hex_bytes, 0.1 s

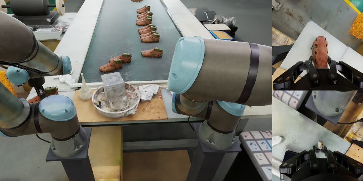R 273 654 757, -1 100 1, -84 0 -54, 36. L -479 644 754, -9 99 9, -57 -13 81, 60. Camera 690, 0 62 79, 100 0 0

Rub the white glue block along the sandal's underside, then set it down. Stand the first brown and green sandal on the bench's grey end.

7FE7FB81B800800800FF27FF801821800800800C97
